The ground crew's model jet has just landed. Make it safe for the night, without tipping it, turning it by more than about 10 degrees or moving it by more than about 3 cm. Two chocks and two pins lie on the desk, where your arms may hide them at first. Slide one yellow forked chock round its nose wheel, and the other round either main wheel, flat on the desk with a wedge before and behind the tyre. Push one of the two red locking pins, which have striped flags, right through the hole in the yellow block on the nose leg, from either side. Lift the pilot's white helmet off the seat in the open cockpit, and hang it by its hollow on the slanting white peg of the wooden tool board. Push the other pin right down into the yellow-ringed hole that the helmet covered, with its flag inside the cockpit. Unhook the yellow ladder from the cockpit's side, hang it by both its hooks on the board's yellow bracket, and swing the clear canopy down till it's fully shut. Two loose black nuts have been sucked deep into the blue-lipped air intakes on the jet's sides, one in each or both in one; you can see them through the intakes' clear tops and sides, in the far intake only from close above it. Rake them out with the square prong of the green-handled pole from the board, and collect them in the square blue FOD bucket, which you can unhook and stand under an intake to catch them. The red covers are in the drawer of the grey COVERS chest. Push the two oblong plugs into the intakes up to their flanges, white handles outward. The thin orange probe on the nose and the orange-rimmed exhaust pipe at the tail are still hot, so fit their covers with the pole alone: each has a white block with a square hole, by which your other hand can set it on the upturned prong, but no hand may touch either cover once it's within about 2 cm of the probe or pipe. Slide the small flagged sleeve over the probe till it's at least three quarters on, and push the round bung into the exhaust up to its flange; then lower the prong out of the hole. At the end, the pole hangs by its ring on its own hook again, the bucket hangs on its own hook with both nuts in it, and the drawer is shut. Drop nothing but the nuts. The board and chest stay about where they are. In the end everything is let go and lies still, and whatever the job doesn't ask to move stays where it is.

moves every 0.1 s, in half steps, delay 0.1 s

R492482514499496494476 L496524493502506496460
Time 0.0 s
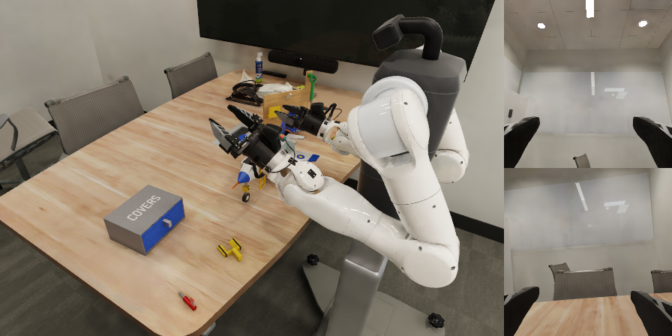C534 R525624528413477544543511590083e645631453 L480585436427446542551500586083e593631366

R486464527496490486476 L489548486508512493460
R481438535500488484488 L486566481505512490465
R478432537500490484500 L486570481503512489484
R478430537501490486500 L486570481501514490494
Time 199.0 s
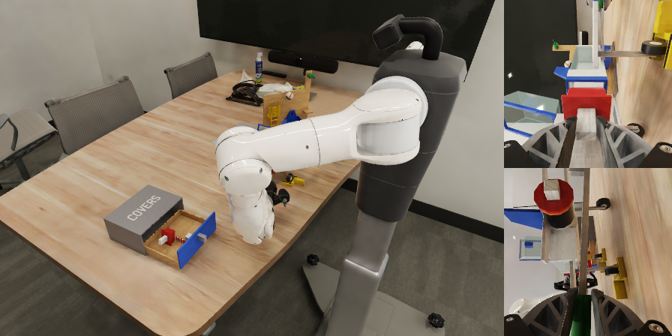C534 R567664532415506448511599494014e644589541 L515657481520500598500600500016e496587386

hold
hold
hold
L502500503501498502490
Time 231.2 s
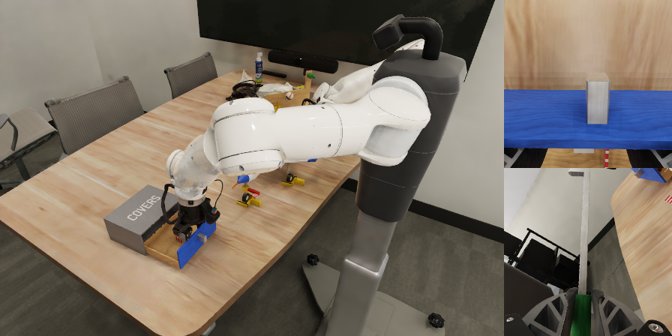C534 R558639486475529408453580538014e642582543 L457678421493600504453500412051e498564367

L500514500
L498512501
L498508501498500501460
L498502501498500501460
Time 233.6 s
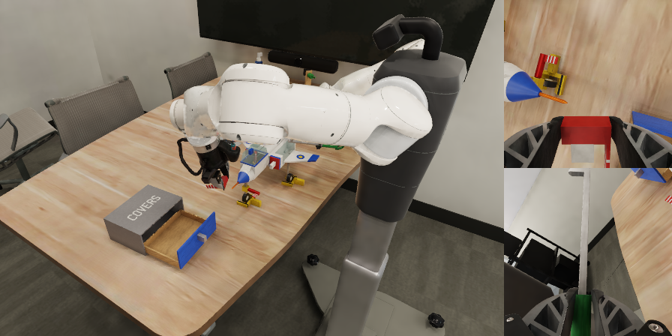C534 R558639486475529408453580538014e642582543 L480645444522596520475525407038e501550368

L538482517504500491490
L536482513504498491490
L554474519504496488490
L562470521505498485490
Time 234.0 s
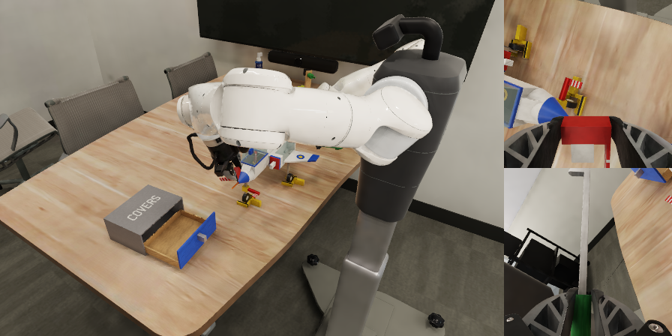C534 R558639486475529408453580538014e642582543 L491639449531592524480531407038e501551366

L538480512504500491490
L537482510502498492490
L554474516503498486490
L564468520505500485490
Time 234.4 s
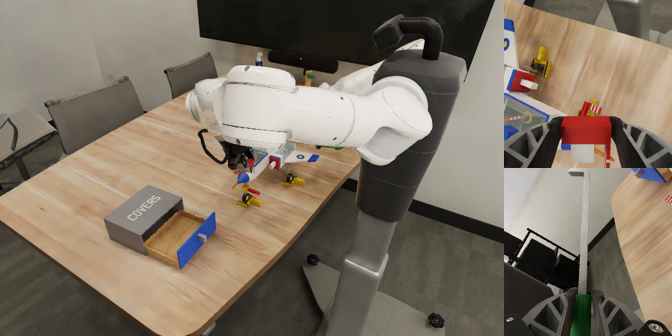C534 R558639486475529408453580538014e642582543 L501634453539588528485536408038e502550365

L537482510504500491490e501508490
L538482509504500491490e501510490
L555474513502498485490
L564466517504498484490
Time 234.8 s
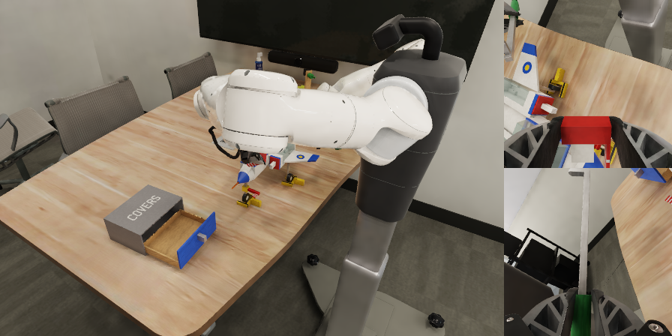C534 R558639486475529408453580538014e642582543 L511629456547583531489540409038e503550363

L537482510504500491490
L540480511504500488490
L554470516504498484490
L563466518506500482490
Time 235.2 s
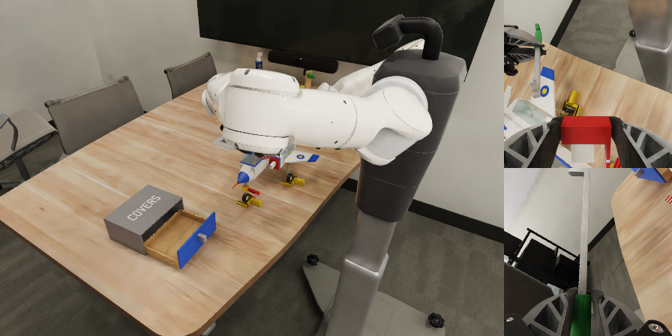C534 R558639486475529408453580538014e642582543 L519624459553577534494544410038e503550363

L537480510504500488490
L537480510503500486490e497512499
L553468517505498478490
L555468518505500478490
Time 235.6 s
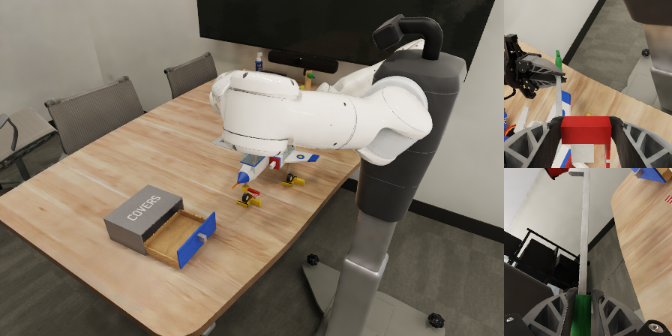C534 R558639486475529408453580538014e642582543 L529619462562569537500547412038e503551363

L529486508502500487490
L524490509502502485490
L532484514505500478490
L527486514505500481490
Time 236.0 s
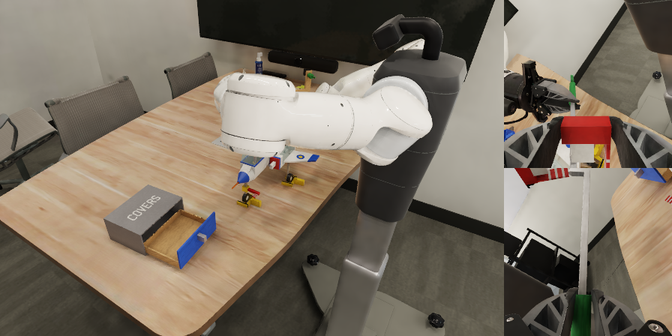C534 R558639486475529408453580538014e642582543 L538613465572557540508550414038e502552364

L517492508502500487490
L509498511503500482490
L508502514506500475490
L503506510502500485490
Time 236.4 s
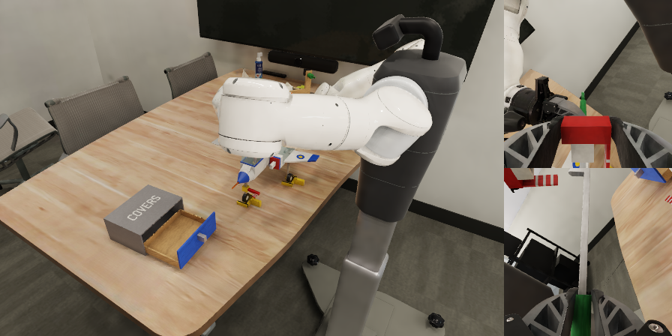C534 R558639486475529408453580538014e642582543 L541611468579545541515551416038e500554366

L497508507500500493490
L495510508e493520504
L495512508501500497490e495522503
L496512505
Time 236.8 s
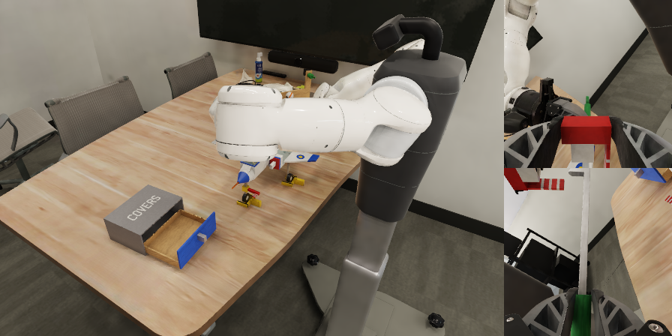C534 R558639486475529408453580538014e642582543 L541613470581540542518552416038e498558369

L496510505499500498490
L498504504
hold
hold
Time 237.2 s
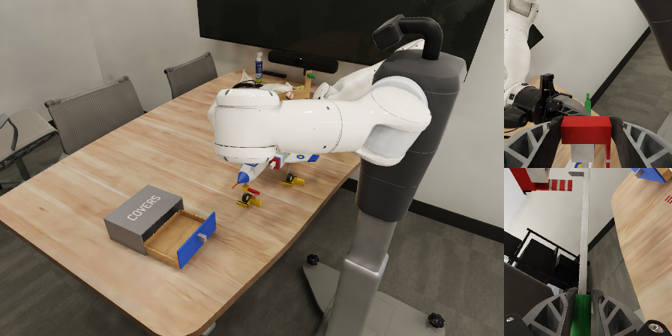C534 R558639486475529408453580538014e642582543 L540615471582540542518551416038e498559370

hold
L498506501
L493514504
L495510503
L495508503
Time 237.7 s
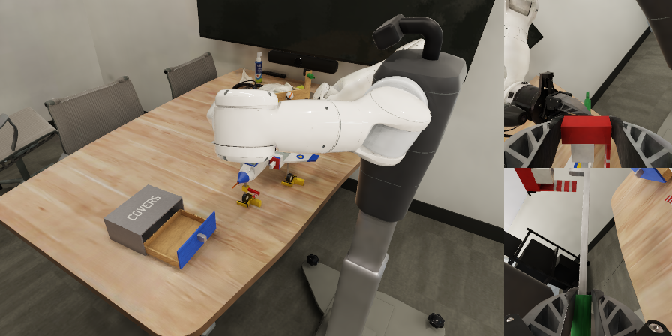C534 R558639486475529408453580538014e642582543 L539616471582540542518551416038e497560371

L494510506
L494512506e496520505
L493512504e497522502
L491512505
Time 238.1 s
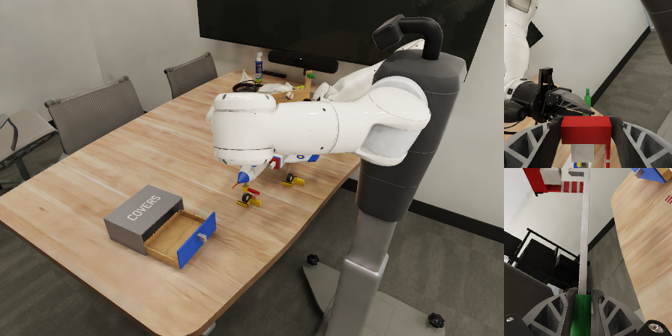C534 R558639486475529408453580538014e642582543 L539618472582539542518551416038e497562372

L493510504
L497504502
hold
hold
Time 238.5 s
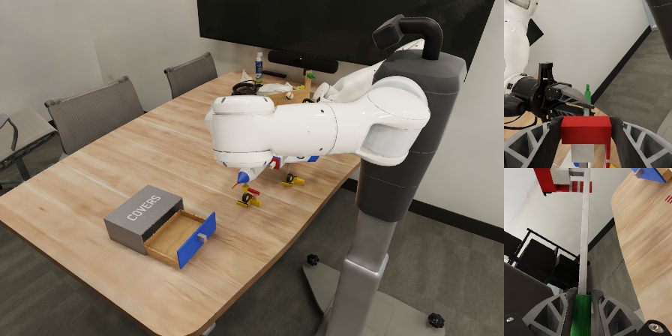C534 R558639486475529408453580538014e642582543 L537619473582539542519551416038e496563373

hold
L500502500500502500490
L498504501
L495506503
L495508503
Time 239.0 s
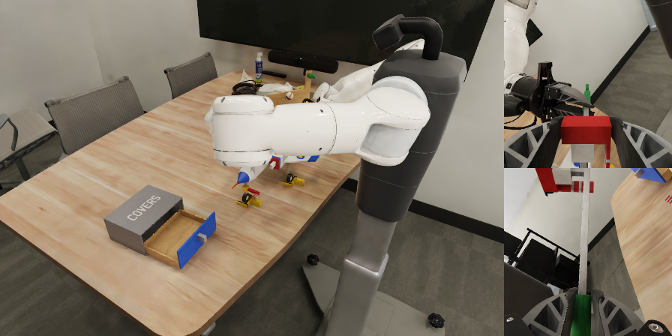C534 R558639486475529408453580538014e642582543 L537620473582540541518551416038e496564373

L495510503
L496510505e498520501
L496508505e498522501
L495508503
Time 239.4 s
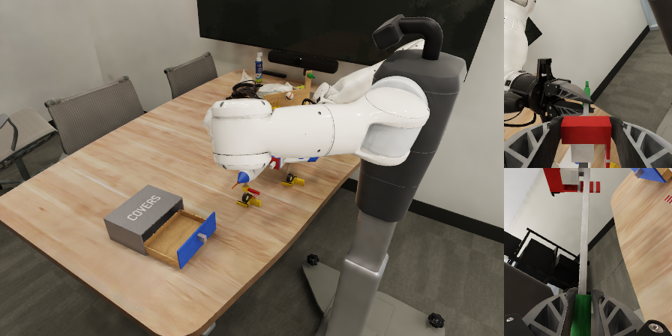C534 R558639486474529408453580538014e642582543 L536622474582539541518551416038e496566374

L495506503
hold
hold
hold
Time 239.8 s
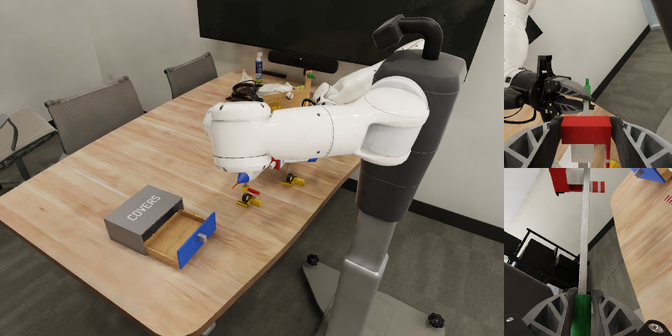C534 R558639486474529408453580538014e642582543 L536622474582539541518551416038e496567374

L500500500501502502517
L500500500501502502517
L500500500500500500514
hold
hold
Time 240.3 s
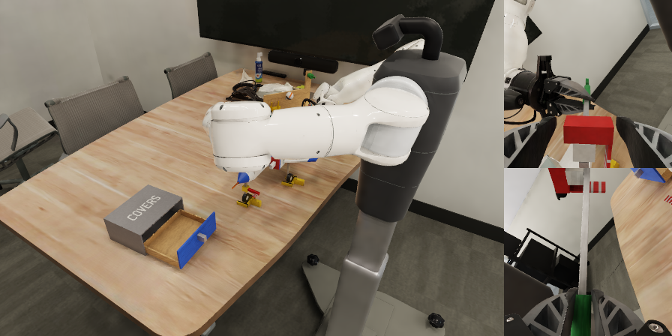C534 R558639486474529408453580538014e642582543 L536622474582540541517551416053e496567374

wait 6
L486488488
L474474476
L463482471499500510496
L461498467500500519500
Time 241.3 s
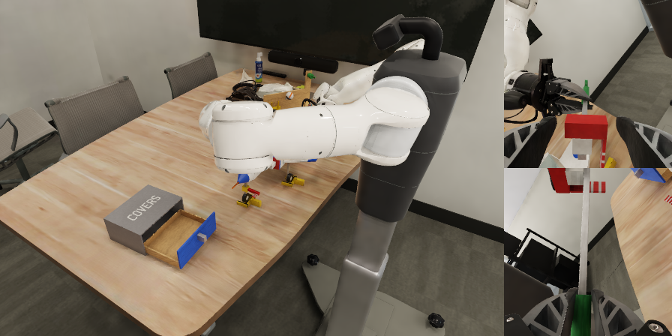C534 R558639486474529408453580538014e642582543 L532620471582541541517551416052e497566371

L458518462498502527500e512506462
L459532459496504533500e514512461
L476520475498502520500
R491498489496504498490 L476522475497502518500
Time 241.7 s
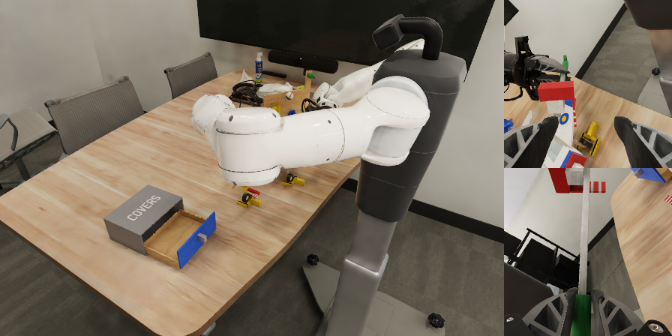C534 R558639486474529408453580538014e642582543 L523624463573556539505552415050e499566364

R482496478492510495490 L462532465496502528500
R488498479494508494490 L468524470497502523500
R482500471492512491490 L471524471499502522500
R468500459487520487490 L461532463498502527500
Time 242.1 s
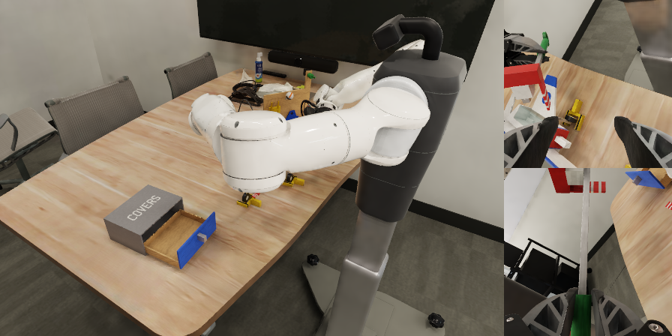C534 R554638482469526408458583537014e642583543 L516630456562569536496550413050e501565360

R475500459488514488490 L468524470497502523500
R473502456489514490490 L468524470497502523500
R462504448487518489490 L461532463497502525500e516518472
R470504450487516489490 L464528468497502523500e515518475
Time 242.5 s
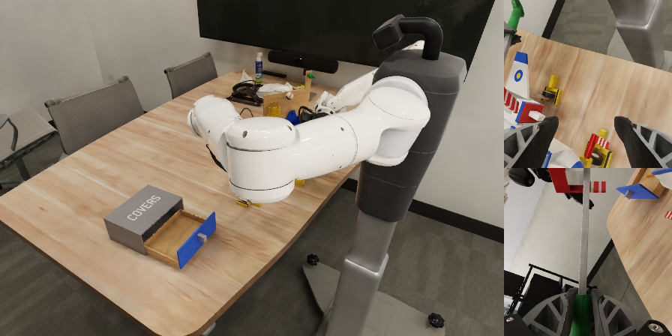C534 R546637474459521411470589535014e640586543 L508637449549581533485545412050e504566354

R468508451489514490490 L467526469496504521500
R461512447489516490490 L465526465497504523500
R460510442487516489490 L464528463498502524500
R479508466491508494490 L481514481498502513500
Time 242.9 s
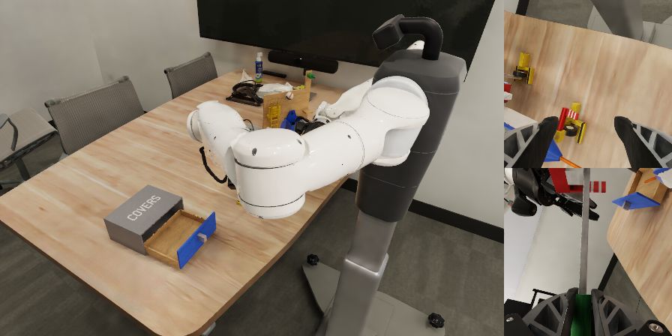C534 R538639463449516416481593530014e636593542 L499643441534589530476539411050e507569349

R479510466494508494490e490538487 L481514481498502513500
R464516456492514491490 L466524467497502523500
R460514445488514491490 L464526461497502523500
R476510468492508495490 L483514480500502512500
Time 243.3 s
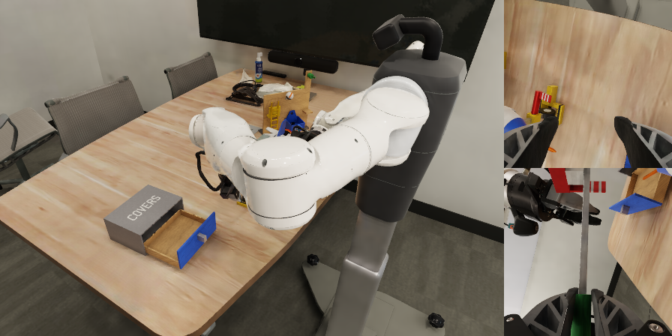C534 R531641454443514419488596525014e633602540 L492648434521594528470533411050e511570345

R479516469494508494490 L482516478498502513500
R463524459493514492490 L469524465496504521500
R461524444489514490490 L468526459497504523500
R479518469494508494490 L484516477498502513500
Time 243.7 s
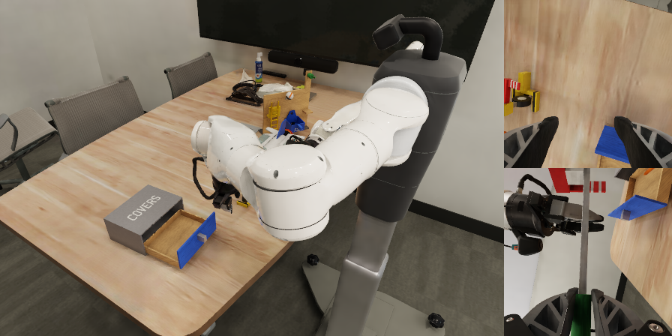C534 R524643446437512423494598520014e628611535 L486652427508596525464527411050e514571341

R479518469494506494490 L485516479497502511500
R463526459490512492490 L469520468496502521500
R461530447488514491490e478560445 L466526460496502524500
R480524470496508493490e493536465 L486516481498502513500
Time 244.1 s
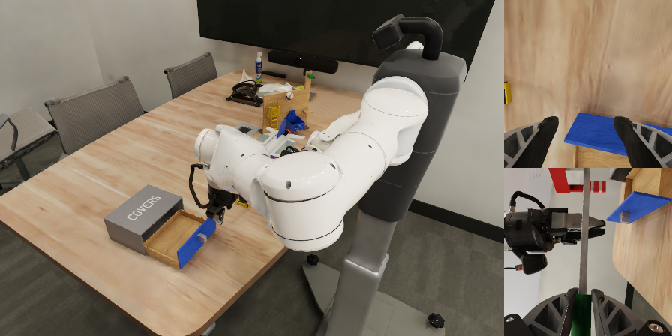C534 R518646439433510427498599515014e623618530 L481655421497597523460520410050e518572338

R476522472493510492490 L486514485497502511500
R461528463490516492490 L470520478496504521500
R463534450488516488490 L469524472496502524500
R468538459484520486490 L469524484496502524500
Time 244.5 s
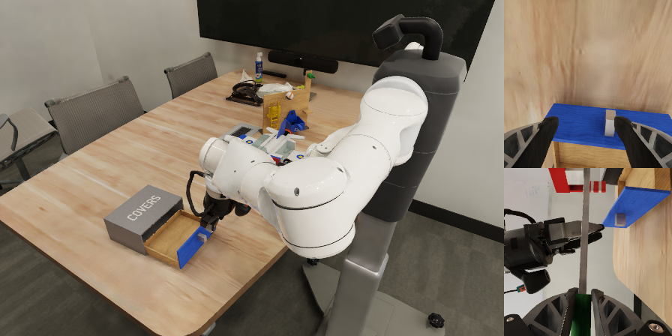C534 R510651430426509434505600507014e619628520 L474660415482596520456510411050e521573335

R471540464482526485490 L465526493497504525500
R489534486484522486490 L470524504497504518500
R506522506486516488490 L477522509498502508500
R510512524493510492490 L469514514
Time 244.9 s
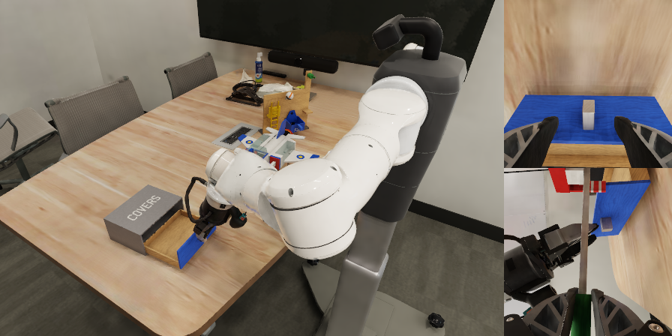C534 R506657425417509445515599493014e619634510 L467665414467593518453500412050e520573336

R515508528 L467512515
R509502518e520498502 L455506525
R503502505e512502493 L443502530
L437498531e468518536
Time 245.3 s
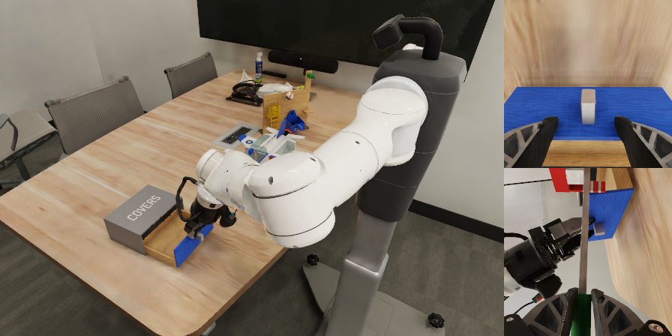C534 R508658429416509447516598491014e623634510 L459667418467593518453500412050e514574342

L436496529e471522537
L440500529
L447500525
L462498518
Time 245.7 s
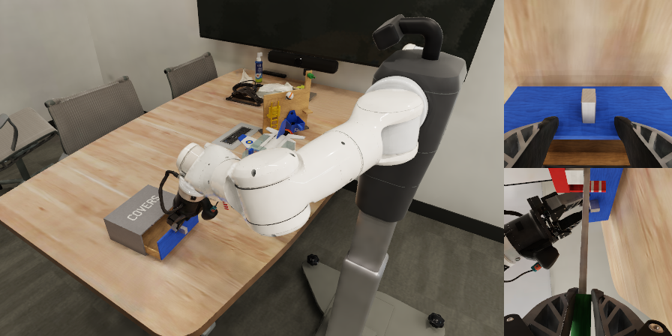C534 R508658429416509447517598491014e623634510 L447667425467593518453500412050e507577350

L469498514
L470496516
L473496514
L478496511
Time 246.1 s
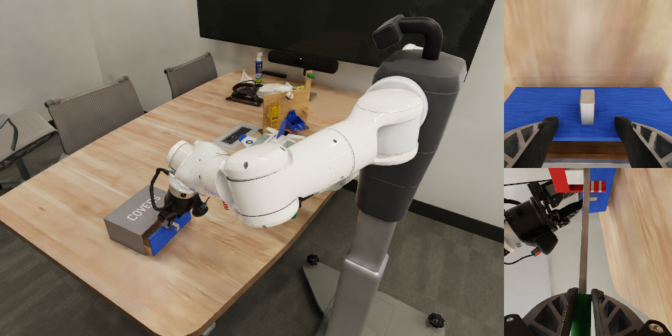C534 R508658429416510447517598491014e623634510 L441667428467593517453500412050e504577355

L482496509
L485496509
L486496508
L486496508
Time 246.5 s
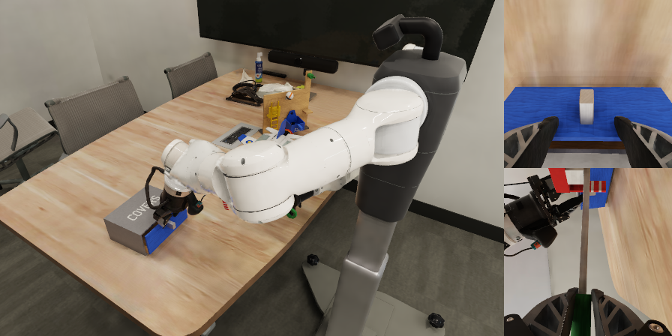C534 R508658429416510447517598491014e623634510 L438667429467593517453500412050e503578357

L485496509
L486496508
L491496505
L496496505
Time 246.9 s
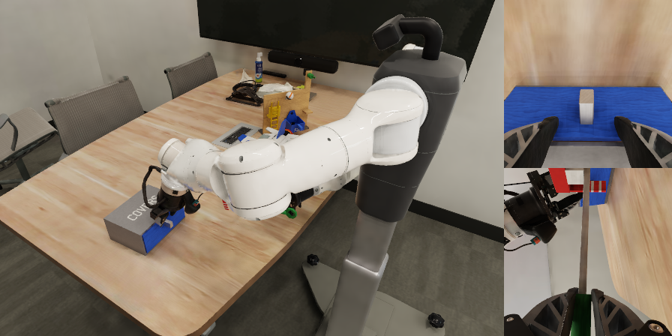C534 R508658429416510447517598491014e623634510 L436667430467593517453500412050e502578359

L498496504
L498496504
L498496504
L498496504
L498498504
hold
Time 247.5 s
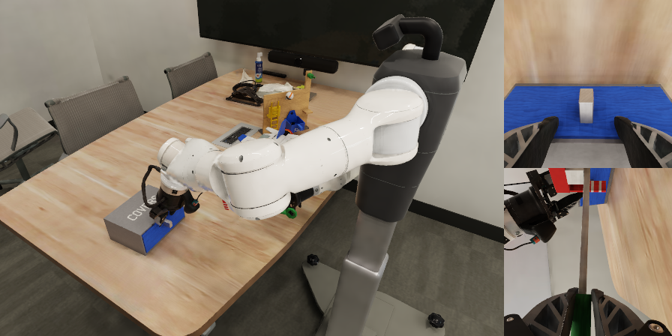C534 R508658429416510447517598491014e623634510 L436667430466593517453500412050e502578359

hold
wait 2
R504502502 L510486494
R505502504498502501490 L520470490
R507502508 L523466488
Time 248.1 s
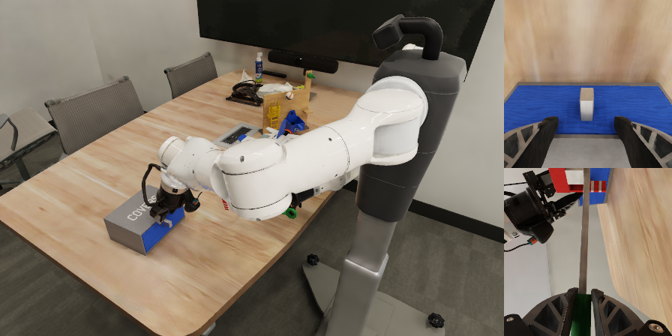C534 R508658429416509447517598491014e623634510 L436665430466592518453500412050e502577358

R505504509 L524468490
R505502511 L516482492
R505500511 L507494500
R506498510 L504502500
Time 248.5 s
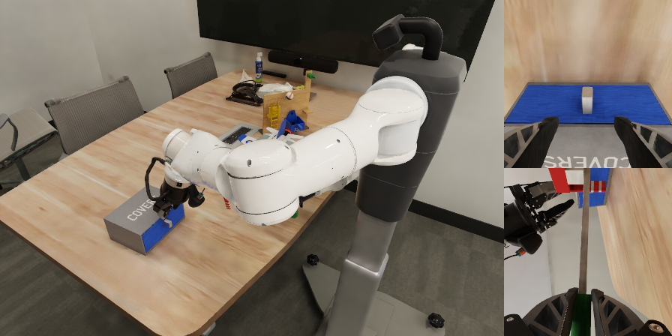C534 R509659430415509448516598491014e624633510 L440659428466592518453500412050e505575353

R506498510
R506498510
R506498513
R506498513
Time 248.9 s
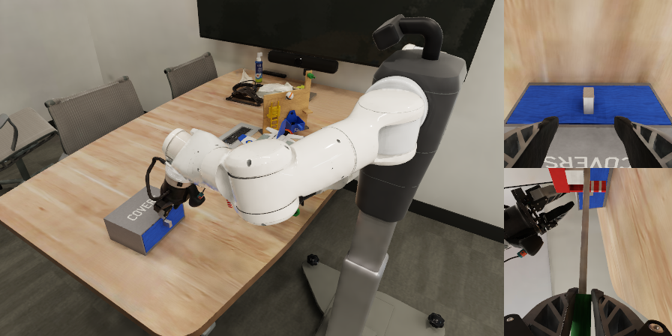C534 R510659432415509448516598491014e626632512 L440659428466592518453500412050e505575353

R507498512
R507498512
R507498512
R506498513
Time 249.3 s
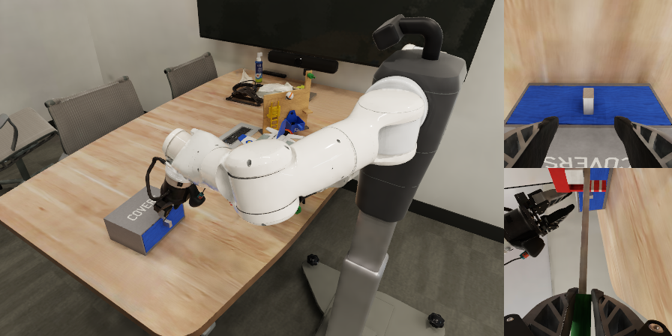C534 R512659435415509448516598491014e627631513 L440659428466592518453500412050e505575353

R507498512
R507498512
R507498512
R504498507
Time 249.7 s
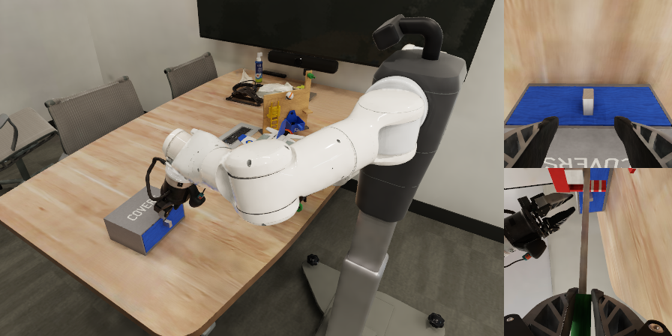C534 R513658437415509448516598491014e629630515 L440659428466592518453500412050e505575353

hold
hold
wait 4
R501504502
R501506502
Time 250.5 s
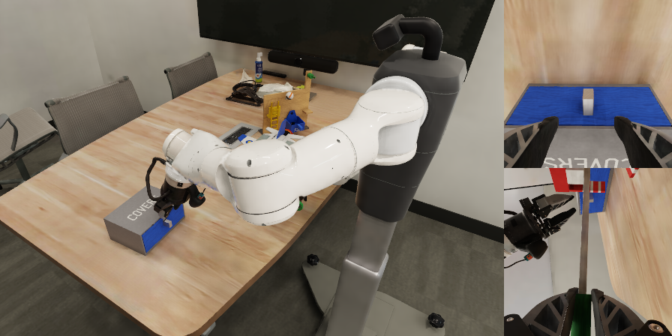C534 R513658438415509448516598490014e629630515 L440660428466593518453500412050e505575353

R503512501
R503516501
R503520498
R502518496
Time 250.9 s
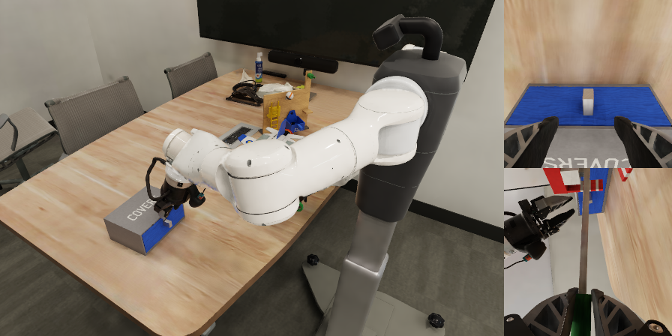C534 R514660438415508448516598490013e629630515 L440660428466593518453500412050e505575353

R504516495
R503516498
R504516495
R502516496
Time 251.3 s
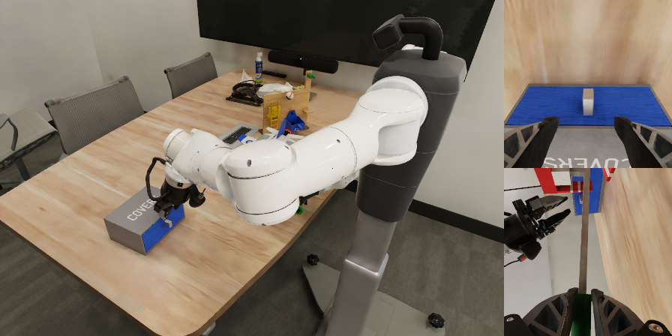C534 R514662438415508448516598490013e629630514 L440660428466593518453500412050e505575353

R502510496
R502506499
R502502496
R501502497
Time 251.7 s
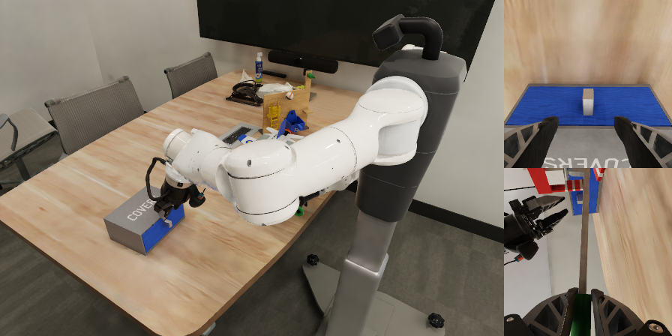C534 R514664438415509448516598490014e629630514 L440660428466593518453500412050e505575353

R501504497
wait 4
R514508496501498502490
R525514492
R534504505510490501490
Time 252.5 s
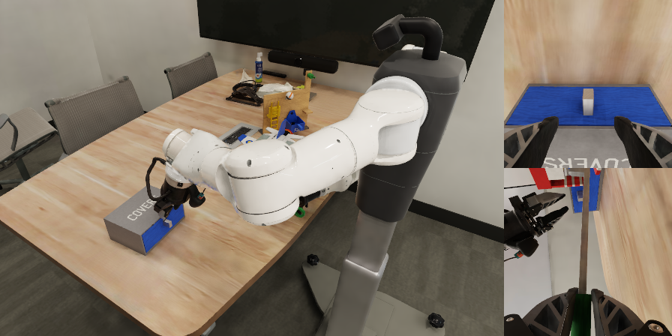C534 R516665437415508447515598491014e630630515 L440660428466593518453500412050e505575353

R536486520516484504490
R535468535521478508490
R537462538524474509490
R538460543525474511490
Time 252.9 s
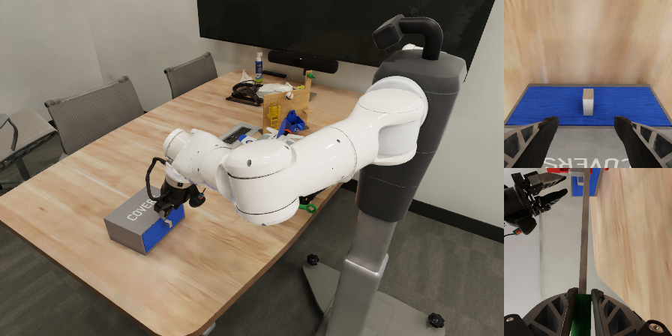C534 R523663440422512439514599502014e633624521 L440660428466593518453500412050e505575353

R537458545525474511490
R538460547527476509490
R537460550530476510490
R520474530518486506490
